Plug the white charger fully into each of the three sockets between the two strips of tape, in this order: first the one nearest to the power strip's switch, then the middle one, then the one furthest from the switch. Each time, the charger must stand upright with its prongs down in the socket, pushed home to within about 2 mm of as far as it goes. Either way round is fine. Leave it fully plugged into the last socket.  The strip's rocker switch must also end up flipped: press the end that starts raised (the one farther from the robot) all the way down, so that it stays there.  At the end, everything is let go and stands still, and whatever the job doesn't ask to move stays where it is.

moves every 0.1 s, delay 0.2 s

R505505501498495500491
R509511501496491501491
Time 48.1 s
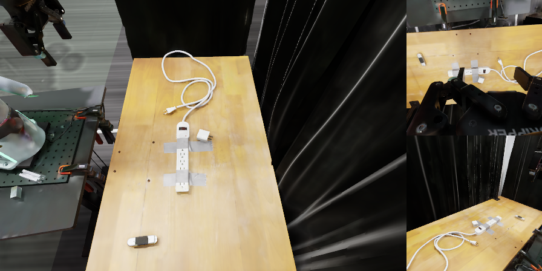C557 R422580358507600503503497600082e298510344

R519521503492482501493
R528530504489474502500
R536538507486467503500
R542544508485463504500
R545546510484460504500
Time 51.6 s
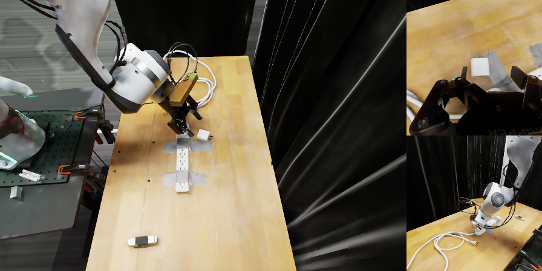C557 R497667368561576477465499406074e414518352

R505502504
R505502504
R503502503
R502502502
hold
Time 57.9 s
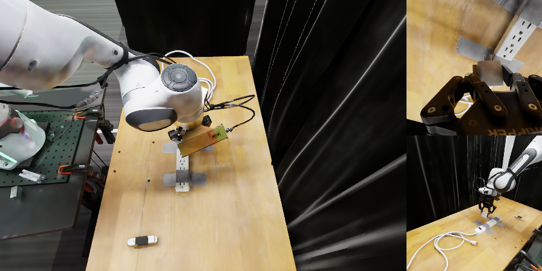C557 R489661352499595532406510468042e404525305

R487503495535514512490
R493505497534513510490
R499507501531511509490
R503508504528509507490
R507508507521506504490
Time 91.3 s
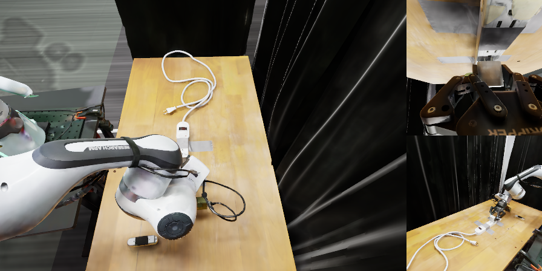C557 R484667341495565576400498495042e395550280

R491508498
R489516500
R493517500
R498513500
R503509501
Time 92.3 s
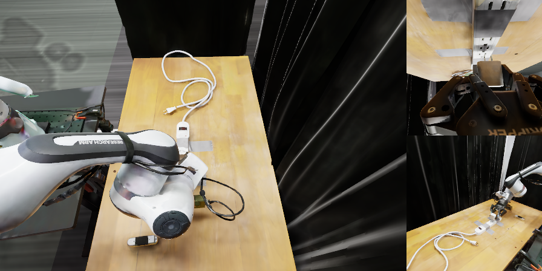C557 R482667341495564576400497496042e394548280

R503500500
R502500501
hold
hold
hold
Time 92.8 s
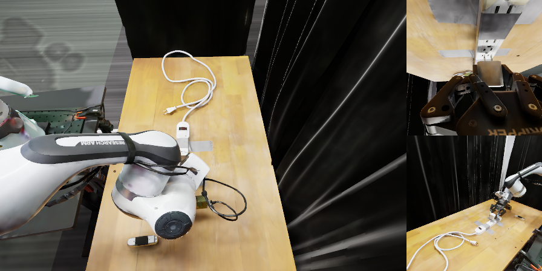C557 R483667341495565576400498495042e394549280

hold
R498499494500501499490
R497499489
R497499487
R496500485
R496500485
R495501486
R495502487
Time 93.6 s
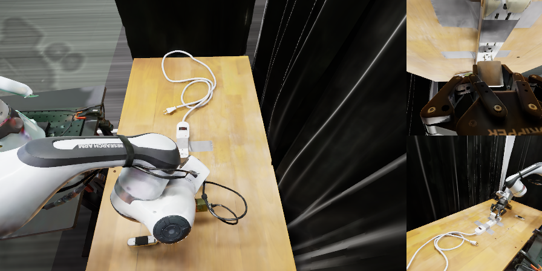C557 R484667337497565576400499496042e393549279

R494502489
R494503492
R494504495
R493504497
R493503498
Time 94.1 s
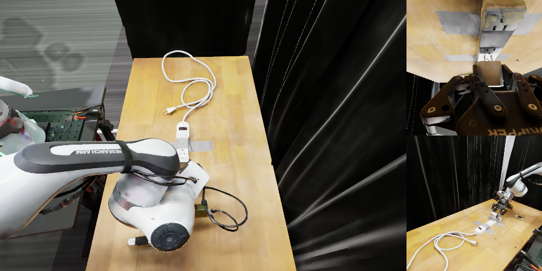C557 R484668335498566575400500497042e393549279

R493501498
R494500497
R494500497
R495500497
R496499498
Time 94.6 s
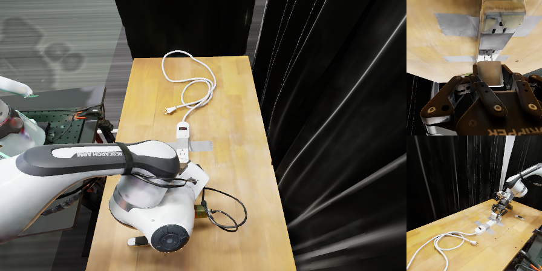C557 R483669335497565576400499497042e393550278

R498499499
hold
hold
hold
R500500500
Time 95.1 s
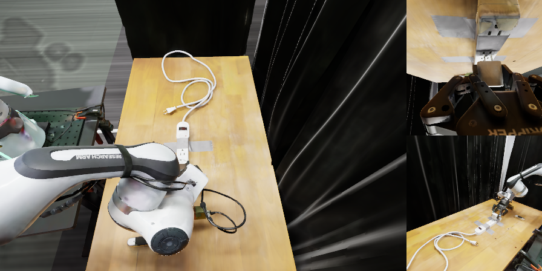C557 R482669334496565576400499496042e393550278

hold
hold
hold
hold
hold
R501501500
R501502500
R501502500
R501502500
R501502500
R501502500
R501502500
hold
hold
hold
hold
R500501501
R500502501
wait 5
R501502499
R501502499
hold
hold
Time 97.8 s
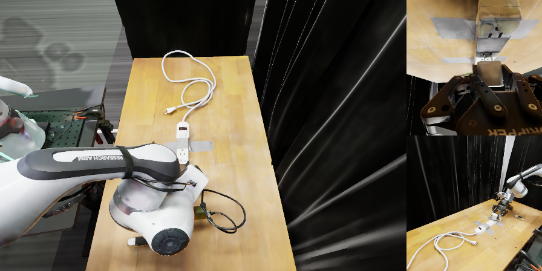C557 R482670334496565576400499496042e393551278

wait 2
R500503500
R500509500
R500514500
R500519501
R500521501
R500527501
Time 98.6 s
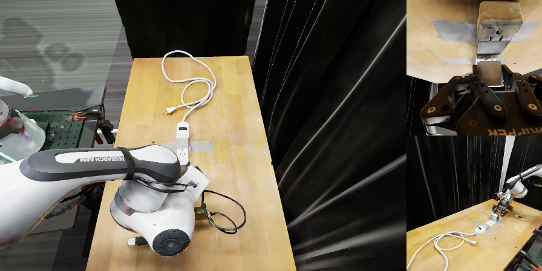C557 R483671334496565576400499496042e394552278

R500531501
R500532501
R499535501
R500534501
R500532501
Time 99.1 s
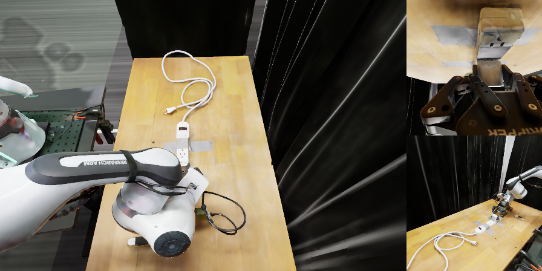C557 R483674334496564577400499495042e394554278

R500532501
R500532501
R500532501
R500532501
R500532501
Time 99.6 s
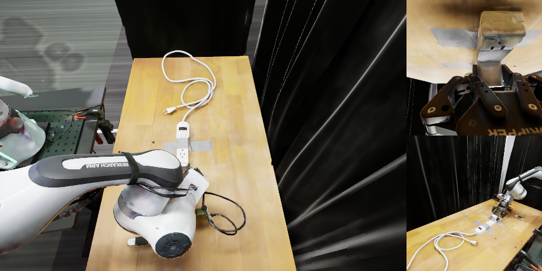C557 R483674334495564577400499495042e394555278

R500500500500500500490
hold
R499499500
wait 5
R499499500500500500521
R499499500500500500521
R499499500500500500521
R499499500500500500515
R500499500500500500507
hold
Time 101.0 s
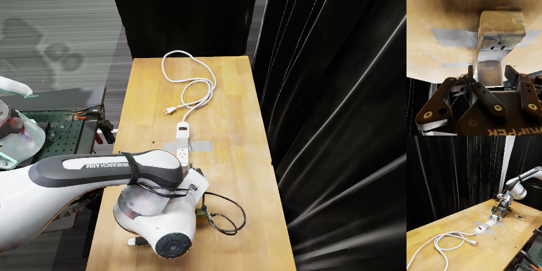C557 R483674334495564577400499495063e395554278

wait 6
R500491500498500501500
R500483500497500501500
R500471506494500502500
R498462512491500504500
R495460530488500505500
R493464544485500506500
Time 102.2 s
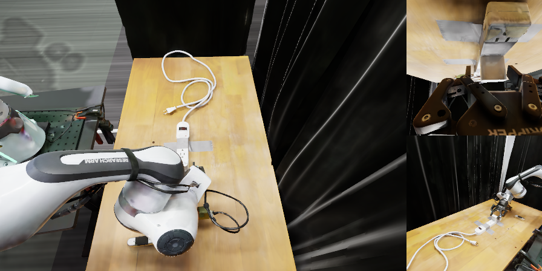C557 R485669335495565576400499494063e395551280

R492478557483500507460
R492490564482500507460
R493504564481500507460
R495512562481501506460
R496520551482501505460
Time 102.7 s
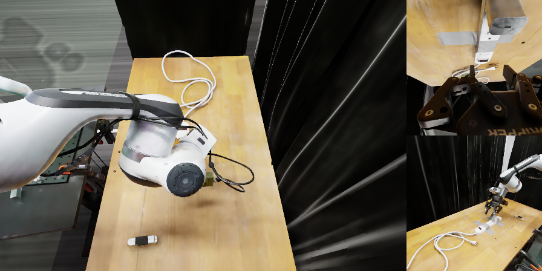C557 R485659357489575566401492493042e401539290

R497524541484502504467
R498525526487502504476
R498524516489502503486
R500521505491503502494
R503518499492503502500
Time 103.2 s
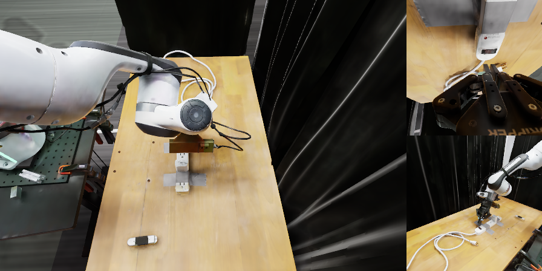C557 R483667376484583553401486493000e412535304

R505513496494503501500
R505510496495503501500
R505507497496503500500
R505506497497503500500
R504505498497503500500
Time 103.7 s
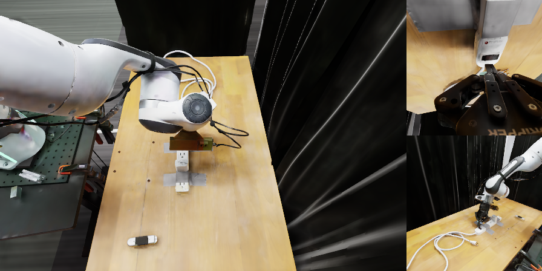C557 R483671377483585549401484493000e415536308

R504504498498503500500
R504504498498503501500
R504504498498503501500
R503504499
R503502500
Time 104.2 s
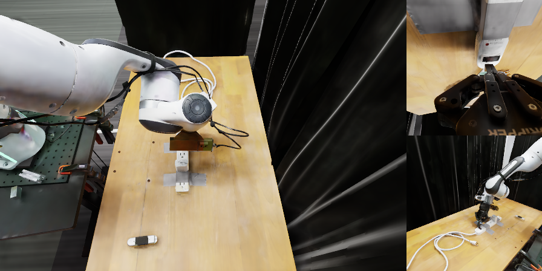C557 R484672376483586549401484495000e415536308

hold
hold
hold
hold
hold
